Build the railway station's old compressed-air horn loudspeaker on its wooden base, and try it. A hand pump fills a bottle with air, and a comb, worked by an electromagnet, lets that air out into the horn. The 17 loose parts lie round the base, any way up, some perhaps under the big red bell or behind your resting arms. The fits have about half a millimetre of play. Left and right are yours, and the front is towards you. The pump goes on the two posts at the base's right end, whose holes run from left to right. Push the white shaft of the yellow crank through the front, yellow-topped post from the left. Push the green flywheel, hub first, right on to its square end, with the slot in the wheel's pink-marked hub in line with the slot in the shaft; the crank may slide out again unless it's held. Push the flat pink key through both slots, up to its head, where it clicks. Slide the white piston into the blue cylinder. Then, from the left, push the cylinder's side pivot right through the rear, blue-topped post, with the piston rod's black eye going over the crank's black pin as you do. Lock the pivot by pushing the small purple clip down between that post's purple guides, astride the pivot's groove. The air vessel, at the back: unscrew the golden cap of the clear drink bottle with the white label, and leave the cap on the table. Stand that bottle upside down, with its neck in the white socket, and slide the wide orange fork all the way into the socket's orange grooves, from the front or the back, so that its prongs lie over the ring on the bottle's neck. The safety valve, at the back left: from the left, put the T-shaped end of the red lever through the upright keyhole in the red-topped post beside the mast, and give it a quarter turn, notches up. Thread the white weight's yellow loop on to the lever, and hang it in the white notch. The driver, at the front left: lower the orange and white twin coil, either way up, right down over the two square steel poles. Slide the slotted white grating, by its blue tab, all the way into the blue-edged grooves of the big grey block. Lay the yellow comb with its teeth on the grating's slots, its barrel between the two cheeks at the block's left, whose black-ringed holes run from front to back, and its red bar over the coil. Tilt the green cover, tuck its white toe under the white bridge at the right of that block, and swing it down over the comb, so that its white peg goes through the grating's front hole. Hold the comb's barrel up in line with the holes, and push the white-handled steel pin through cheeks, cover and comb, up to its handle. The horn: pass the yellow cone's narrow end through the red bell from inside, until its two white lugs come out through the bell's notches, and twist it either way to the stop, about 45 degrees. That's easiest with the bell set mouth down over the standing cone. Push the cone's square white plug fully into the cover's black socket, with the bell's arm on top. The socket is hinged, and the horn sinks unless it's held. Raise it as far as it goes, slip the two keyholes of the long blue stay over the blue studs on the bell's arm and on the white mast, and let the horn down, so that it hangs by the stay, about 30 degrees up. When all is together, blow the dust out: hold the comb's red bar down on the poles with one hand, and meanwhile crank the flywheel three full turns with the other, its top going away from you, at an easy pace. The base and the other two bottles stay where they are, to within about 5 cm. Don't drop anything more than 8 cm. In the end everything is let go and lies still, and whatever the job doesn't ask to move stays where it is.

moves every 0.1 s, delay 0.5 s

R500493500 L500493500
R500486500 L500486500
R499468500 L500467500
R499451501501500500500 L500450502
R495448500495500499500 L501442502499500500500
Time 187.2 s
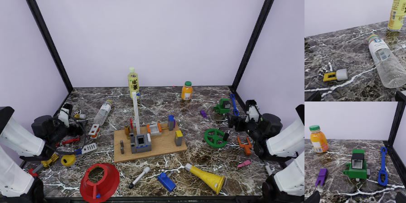C541 R602639387492520598600504507096 L406646386520529593597508476097

R491458497488499499500 L502446500494499500500
R484483491476499498500 L506468494483499501500
R481503486467499498500 L510485489475498501500
R479514482463499496500 L512499485469497502500
R480513479462500495500 L512505481465496503500
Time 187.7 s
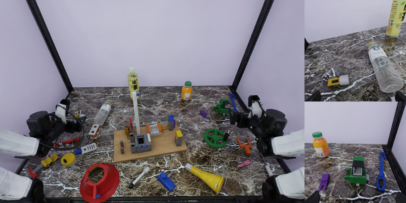C541 R602629387492517598600504508096 L406635386520526594597509477097

R482510477463500494500 L511506478464494503500
R483505476464500494500 L510504477464493503500
R484505476465501494500 L509504476464493503500
R483507474464501494500 L508506475464492503500
R483505473465501495500 L508504474464492504500
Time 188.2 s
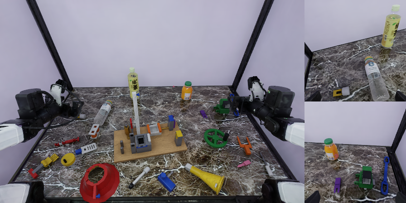C541 R593614385488539592599504511096 L411615386521540590596508474097

R484501472466502495500 L509501472465492504500
R485499472466502494500 L508498472466492504500
R485497470466502494500 L507497471466492504500
R486497470467502494500 L506497470467492505500
R488497469468502494500 L507497470468493505500
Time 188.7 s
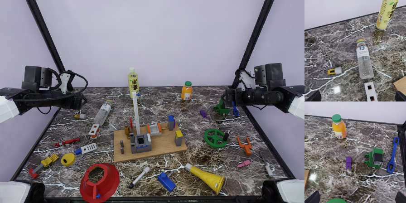C541 R584609381488566574599502514096 L417610382516566573597504475097

R493500470473502495500 L504499471473494504500
R496501473478502495500 L500501473477494504500
R501503476484502496500 L496503477484495503500
R502502482490502497500 L497503483489496502500
R503501487494501498500 L497503488493497501500
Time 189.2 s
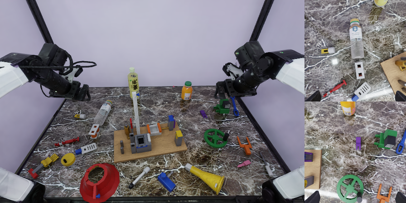C541 R575605377491588547599502516096 L423605377510587548598500479097

R503500491496501499500 L499501492495497501500
R502500494497501499500 L500500495497498501500
R502499495 L500500497498498500500
R501499496 L499500498
R501499498 L499500498
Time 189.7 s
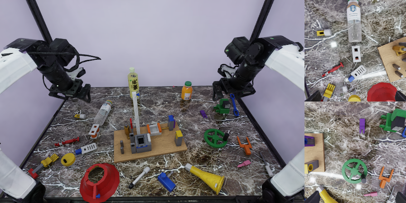C541 R573604372494595530599501515096 L424605372506595530598500482097

L499500499
hold
hold
hold
hold
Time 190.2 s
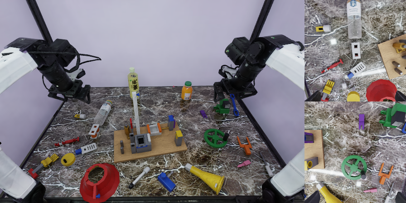C541 R573604370495596527599501514096 L424605370505596527599500484097

hold
L499503499498498500476
L498505496496496499476
L495512490491492497484
L493517484487488495500
L491523478482484492500
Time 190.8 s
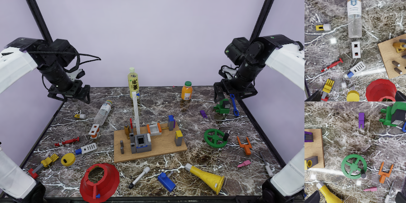C541 R574604370496596526599501514096 L424605370505596527599499484097

L490528473479481491500
L492531470477480490500
L494530470476480489500
L495529470476480488500
L495528470476480488500
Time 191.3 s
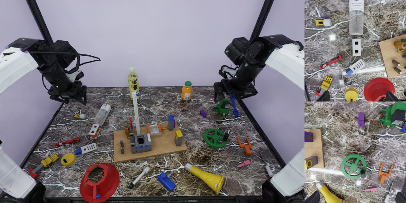C541 R574604370496596526599500514096 L422607368504597522600498491073

L496528468476480488500
L497527468477480488500
L497526468477480487500
L497525469477480487500
L498524469477480487500
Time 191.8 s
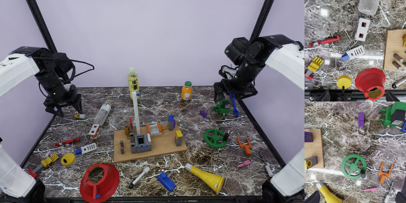C541 R574604370496596526599500514096 L418616361510599501598490516073

L499523469476480487500
L499523468476480487500
L499521469476479487500
L500520469477480487500
L501517472479481487500
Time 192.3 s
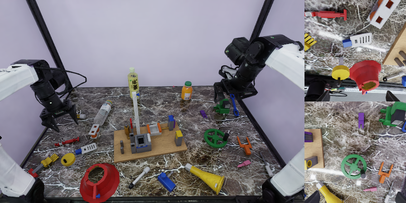C541 R574604370496596526599500514096 L413626352522596482590487542073

L503513476483484489500
L504509480486486490500
L505507484488488491500
L505506486489489491500
L505506487490490492500
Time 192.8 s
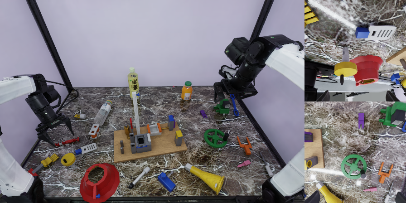C541 R574604370496596527599500514096 L410636343537587467576492564073

L505506488490491492500
L505505488491491493500
L505505488491491493500
L505503489492492493500
L506500491493494494500
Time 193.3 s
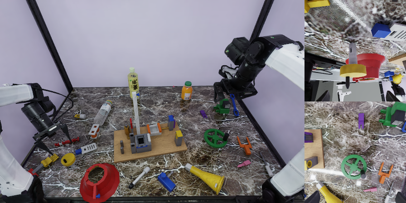C541 R574604370496596527599500514096 L408640338547579461566497575073

L507499493495495494500
L507498493495496494500
L507497493496496495500
L507497493496496495500
L506497493496497495500
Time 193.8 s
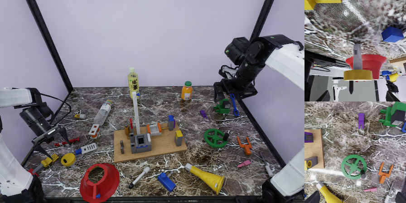C541 R574604370496596527599500514096 L407643336552575459561500579073

L505497495497498497500
L503497496498499498500
L502497497
L501497497
L500498497
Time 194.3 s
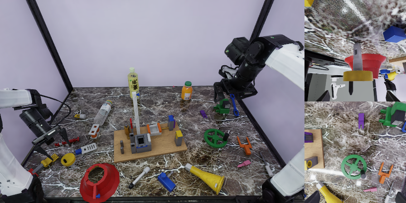C541 R574604370496596527599500514096 L408643335555573459559500580073

L500499498
hold
hold
hold
L502503499
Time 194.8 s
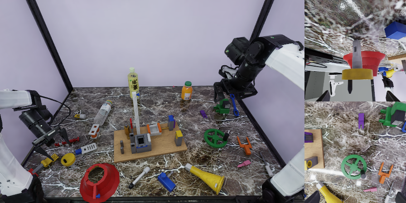C541 R574604370496596527599500514096 L409643334557571459558500582073

L505506498
L508511496
L510514497501499500500
L511515500503499501500
L508512504505499501500
L507511506506499502500
L506510506506499502500
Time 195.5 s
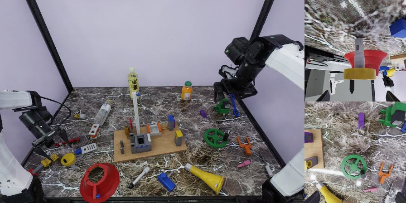C541 R574604370496596527599500514096 L410643332558569457558502582073

L506510505506499502500
L507509505506499501500
L505508506506499501500
L505507507506500501500
L505507507506500502500
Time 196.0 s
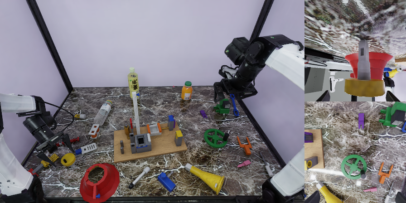C541 R574604370496596527599500514096 L413646329559567455558504582073

L504505507506500502500
L503504507505500501500
L501503508505499501500
L501503508505500501500
L501503508505500501500
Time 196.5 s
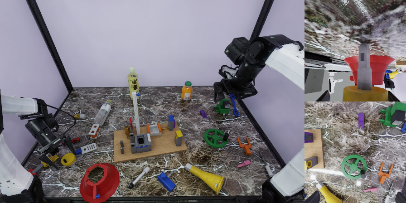C541 R574604370496596527599500514096 L414649328559568456557504582073

L501503507505500501500
L501502507505500501500
L501501505504500501500
L501500503
hold
hold
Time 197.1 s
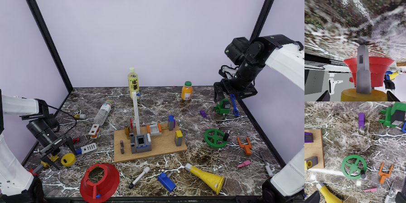C541 R574604370496596527599500514096 L415650329558568456557503582073

hold
hold
L500500499499500500465
L500500499499500500465
L500500499500500500477
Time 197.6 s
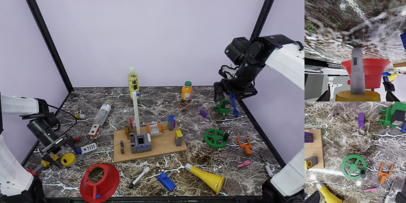C541 R574604370496596527599500514096 L415650330558571459557501582073

L500500499499500500489
L500500499500500500489
L500500499500500500489
hold
hold
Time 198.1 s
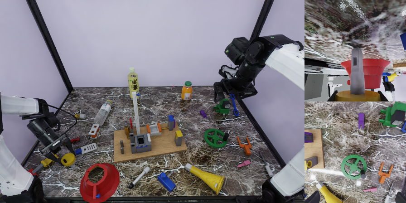C541 R574604370496596527599500514096 L415650330558571459557501582050

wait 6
L499496500
L499492500
L500479501
L501468500501501499490
L505456501506502497490
L508451501510503495490
L513451500515504492490
L516452500519506490490
L518455501522507489490
L519456503523508488490
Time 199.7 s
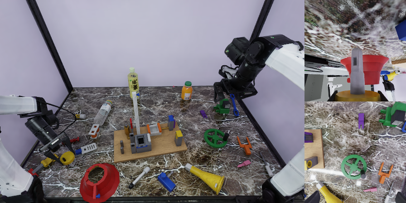C541 R574604370496596527599500514096 L415646331557572462557498582050

L519456505524509488490
L519457507525510488490
L519457508526510488490
L519457508527510488490
L519456508527511488490
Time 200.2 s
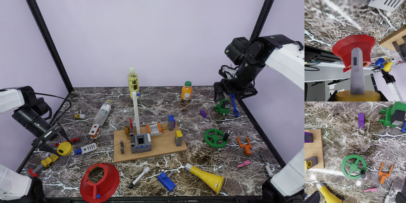C541 R574604370496596527599500514096 L419631332560576476560477577050

L519456508528511488490
L521459510528512489490
L523462510528513491490
L528470513527516494490
L532477517527517497490
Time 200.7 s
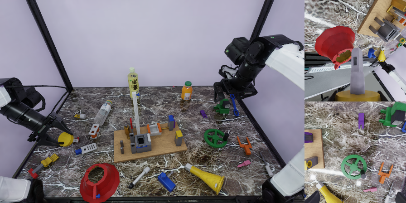C541 R574604370496596527599500514096 L425617333566574493563450559050

L536484522528518500490
L538488526528517502490
L538489530529516505490
L537490533530514506490
L537490535530514506490
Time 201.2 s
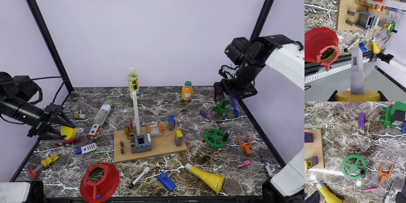C541 R574604370496596527599500514096 L432606332571570500566433534050

L537493537530513506490
L538493538530513506490
L539491537531514506490
L541489537532515505490
L542488537533516505490
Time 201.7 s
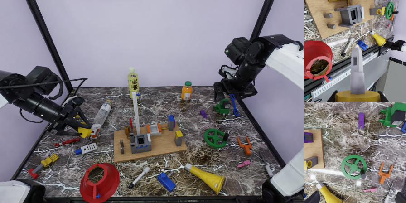C541 R574604370496596527599500514096 L447605333569573498573431497050

L543488537533517505490
L543488536533517504490
L544487536533517504490
L545487535533518503490
L546486534533518503490
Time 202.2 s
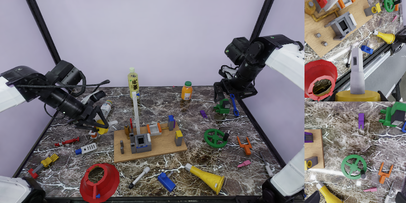C541 R574604370496596527599500514096 L461606337560580501575444464050

L547486534533518503490
L547487534533518503490
L548487534533519502490
L546498533532518500490
L544509531531518499490
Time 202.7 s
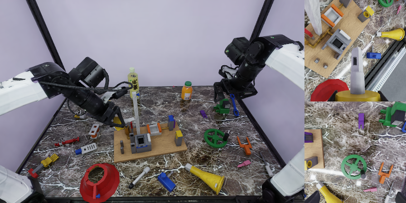C541 R574604370496596527599500514096 L473607341554584507568461437050

L534506528525513497490
L531515526522511496490
L530521525521510495490
L532529524521511494490
L534532523522512493490
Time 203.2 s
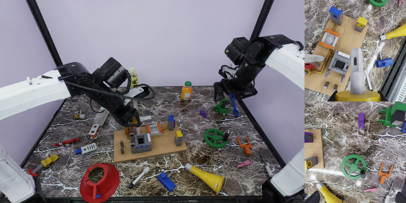C541 R574604370496596527599500514096 L486609346551585516552485416050

L537530524522512491490
L538527525523512490490
L534512524520509490490
L534508524520508490490
L532504523519507490490
